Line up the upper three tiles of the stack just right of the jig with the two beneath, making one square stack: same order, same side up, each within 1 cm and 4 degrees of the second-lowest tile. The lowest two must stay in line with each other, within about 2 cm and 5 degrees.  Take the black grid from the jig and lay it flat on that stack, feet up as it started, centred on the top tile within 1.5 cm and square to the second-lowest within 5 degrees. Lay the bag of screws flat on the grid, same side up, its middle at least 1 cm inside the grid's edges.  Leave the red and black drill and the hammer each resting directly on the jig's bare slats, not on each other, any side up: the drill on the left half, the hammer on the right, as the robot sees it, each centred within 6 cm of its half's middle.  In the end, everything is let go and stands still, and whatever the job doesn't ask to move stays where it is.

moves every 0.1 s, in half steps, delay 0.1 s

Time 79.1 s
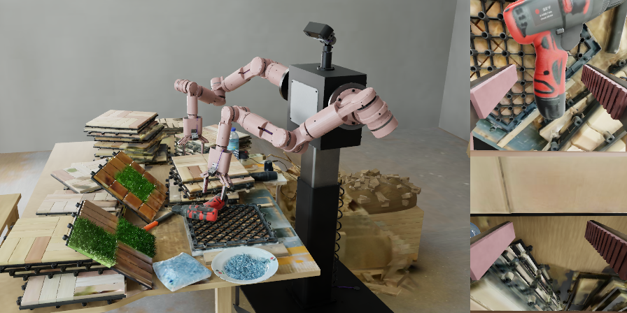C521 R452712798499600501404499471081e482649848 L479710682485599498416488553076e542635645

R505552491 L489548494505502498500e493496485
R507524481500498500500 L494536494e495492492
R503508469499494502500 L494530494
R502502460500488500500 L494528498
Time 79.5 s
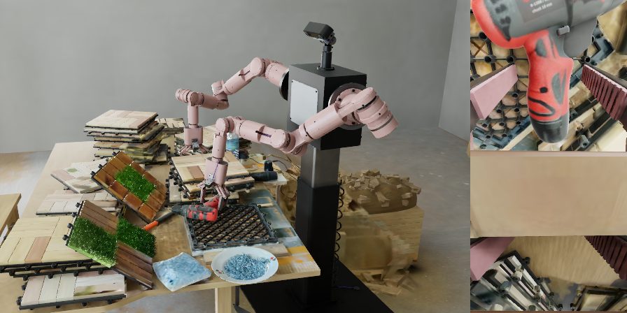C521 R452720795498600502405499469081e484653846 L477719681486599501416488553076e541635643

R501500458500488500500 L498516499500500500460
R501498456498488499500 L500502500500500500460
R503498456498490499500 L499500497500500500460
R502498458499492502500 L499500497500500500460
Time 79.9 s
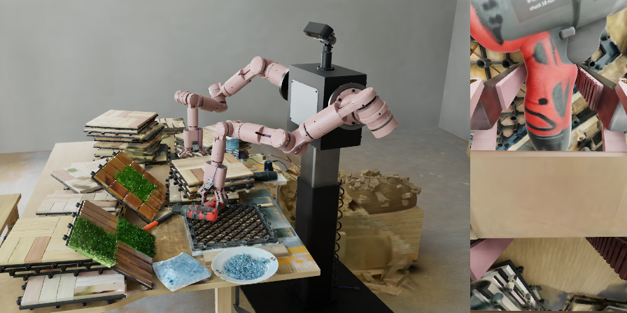C521 R452719786499600501408499462081e483654839 L477721681487599501416488553057e541635643

R513498471500500500500 L498500499500500500460e492490493
R524498481500506500500 L498500499500500500460e492488493
R516500491 L502474490
R506500496 L507452488
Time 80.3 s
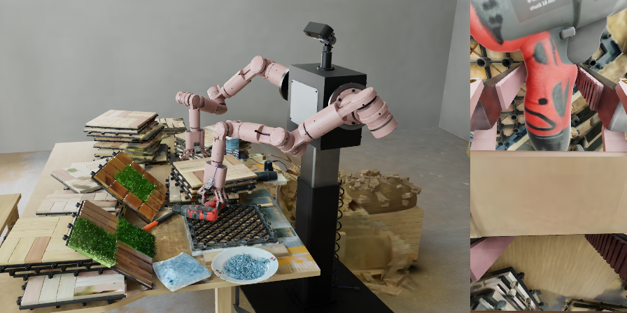C521 R455719782498600501407499462081e482656836 L478720681488599501416490553057e540634641

L505450487
L506454489
L502474494
L496492499
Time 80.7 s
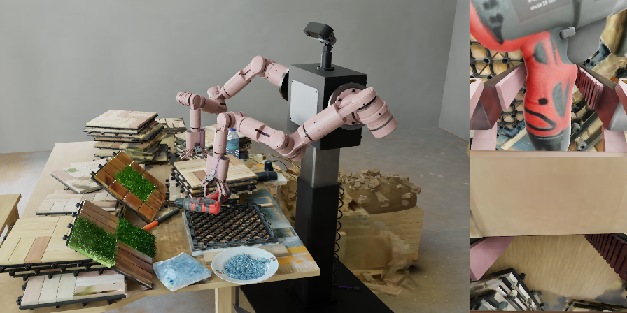C521 R455719782498600501407499462081e483656835 L480712679488599501416489553057e539635637

hold
hold
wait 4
R497470509 L520500480499504502490
R494442517 L538502461499508502490
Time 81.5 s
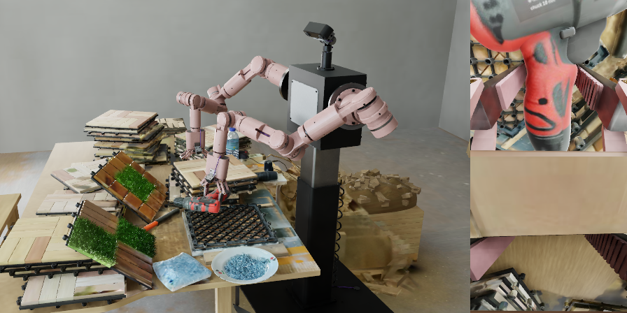C521 R456717782499600501407499463081e481654835 L480710678486599501417488554057e540638633

R498414506498502499500 L559510436498510499490
R505394498500504500500 L572510424501512498490
R550432469499532502500 L578510414501514498490
R591476444499562502500 L582510410500514500490e557566414
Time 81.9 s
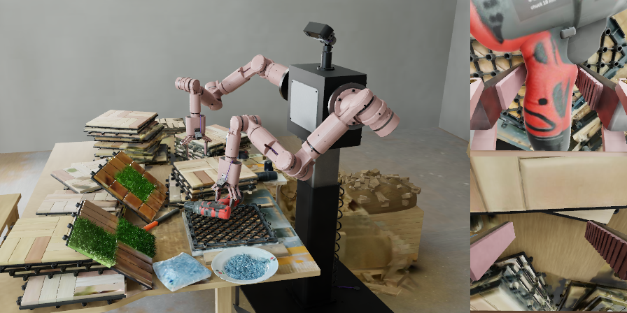C521 R460700781499600501403499475081e478652830 L495712662487599502422488562057e547650616

R610496432497566501500 L584510409500514500490e565562420
R613500430497564501500e531536415 L585510412500514500490
R614500431498564499500e534528412 L584510409498514499490
R611498434500564500500 L586510410498514499490
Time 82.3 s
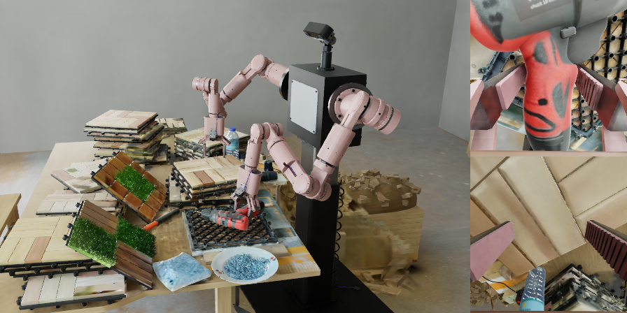C521 R484700767499600501404499527081e485659812 L512713644487599503430488570057e560660598

R615500429498564499500 L584510409500514500490
R617500430498564499500 L586510410501514498490
R614500433500564500500 L587510408499514497490e601508422
R614498433499562502500 L584508409498514499490e608500424
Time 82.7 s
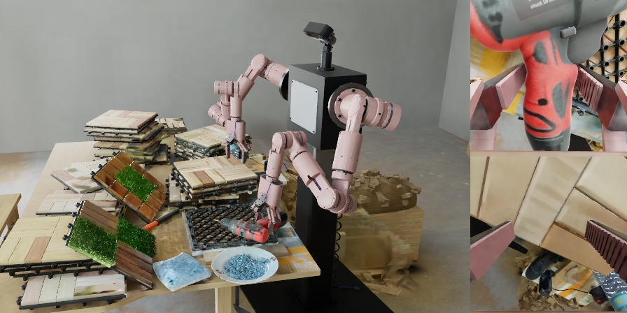C521 R508700753500600501430499572081e497663793 L530715625488599505438488578057e578662579

R605504438497560501500 L578508420500512500490
R597512444498556499500 L572508426500510500490
R558546468501530498500e536514496 L557506444499508497490
R523576489e496520539 L541504457499506497490
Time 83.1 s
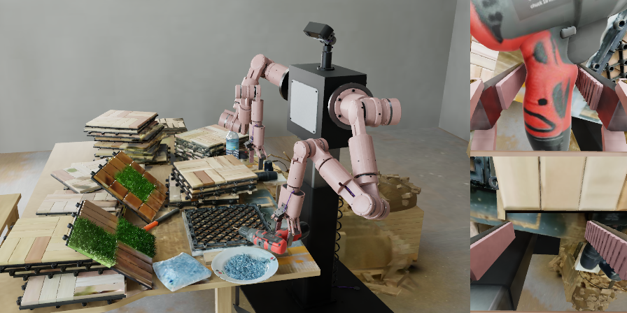C521 R527704741500600500461500592081e509666784 L544716610488599506445489583057e597660567

R501584504 L520502480
R499578504 L507502492
R487548500
R476518496
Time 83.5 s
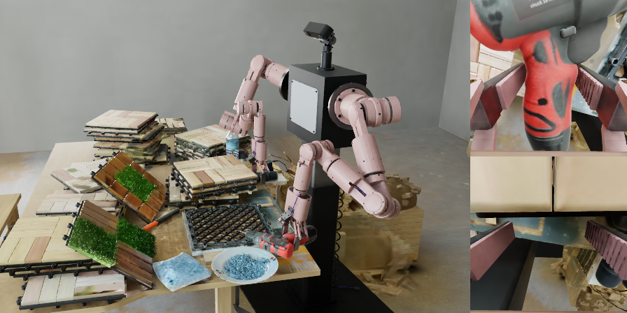C521 R527719742500600501461499592081e509669790 L546716607488599506446489583057e602658564

R474504489500504500500 Le504508508
R476502485500508500500 Le504508508
R476500483500510500500
R476500483500510500500
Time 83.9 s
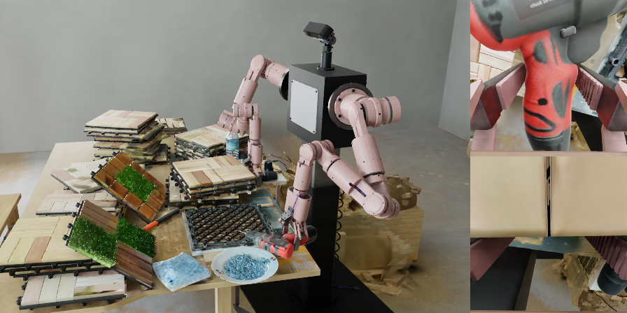C521 R522719739500600501465499594082e508668790 L546716607489599506446489583057e602658565

R476500483500510500500
R476498483499512502500
R476498483499512502500e486488493
R476500483500512500500e484488492
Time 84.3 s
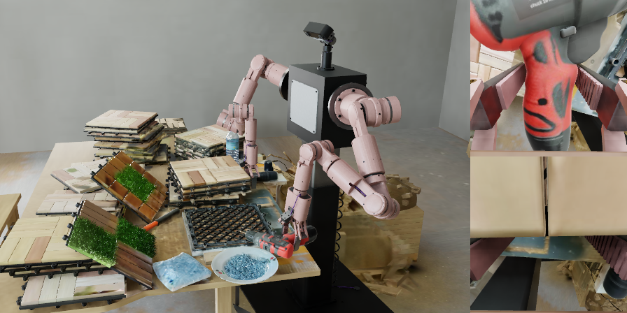C521 R517719735500600501471499596082e506667788 L546716607489599506446489583057e602658565

R476500485500510500500
R476500483500512500500
R476500483500512500500
R476500483500512500500
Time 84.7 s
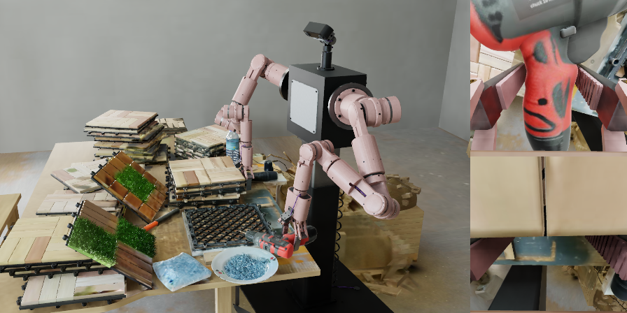C521 R513719731501600501478499598082e504665787 L546716607489599506446489583057e602658565

R476500483500512500500
R476500483500512500500
R486500491500508500500
R494498498
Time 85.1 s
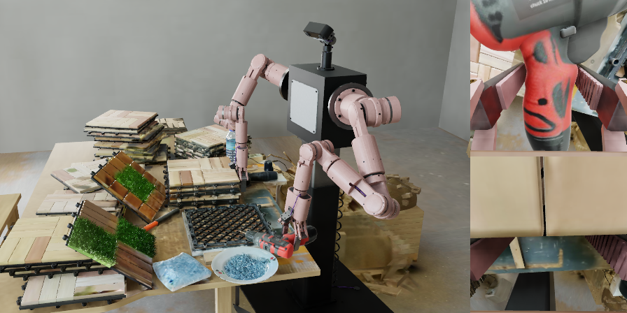C521 R509719728501600501485499599082e504663785 L546716607489599506446489583057e602658565

hold
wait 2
R508474501
R518448502
R510418497
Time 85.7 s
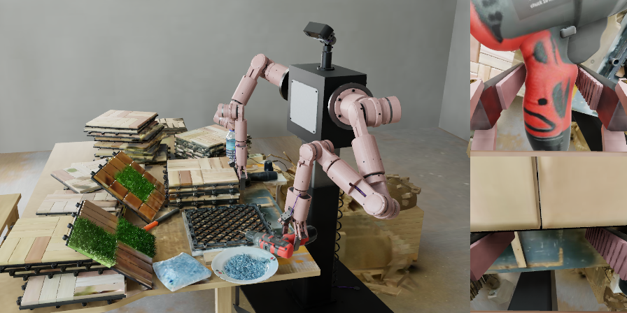C521 R509714729500600501487499599082e502661782 L546716607489599506446489583057e602658565

R499396496
R470430478497468501500
R442472462497438501500
R425492460499432502500
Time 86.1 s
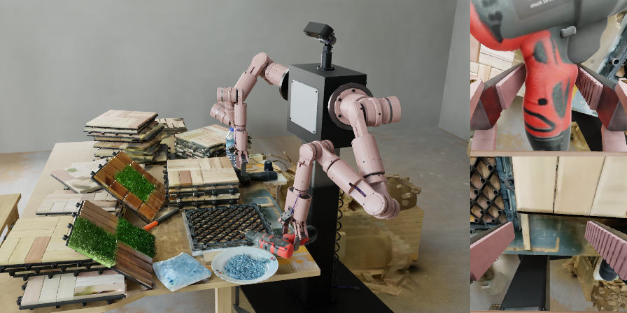C521 R504700725500600500463500593082e497652776 L546716607489599506446489583057e602658565

R422496457499430502500
R420500458499430502500
R420500458499430502500
R421498459500430500500
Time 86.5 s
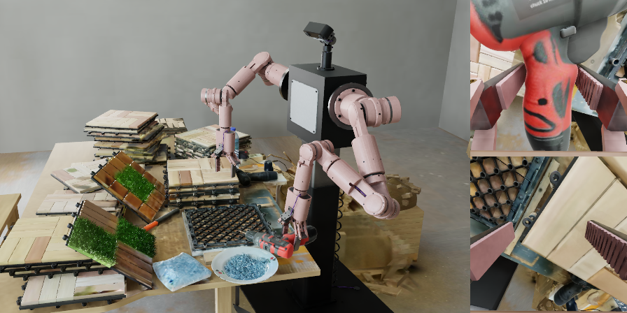C521 R488700715499600499419500559082e488640774 L546716607489599506446489583057e602658565

R422498457500430500500
R422500457499430502500
R422500457499430502500
R433506461500438500500
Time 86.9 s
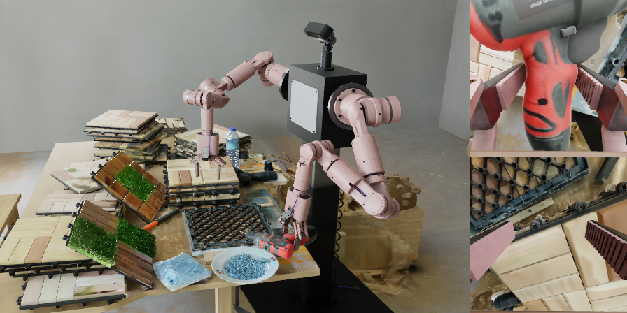C521 R470701706499600499400500507082e487627768 L546716607489599506446489583057e602658565

R446514468500446500500
R472544483500472500500
R494570498
R501578503
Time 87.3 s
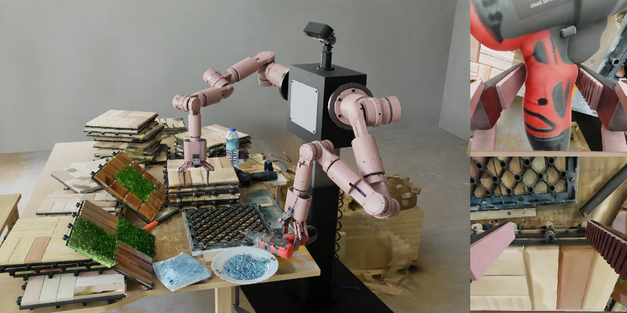C521 R462709702499600498401499483082e491618761 L546716607489599506446489583057e602658565

R503574503
R503544514
R503518522
R496504522
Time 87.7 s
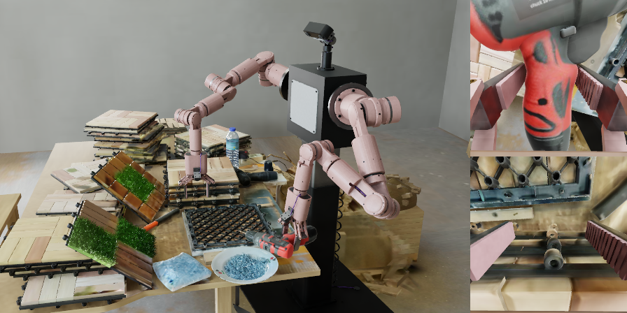C521 R462719703500600498401500483082e492621761 L546716607489599506446489583057e602658565

R495504526500502500500
R495504515
R496502505
hold
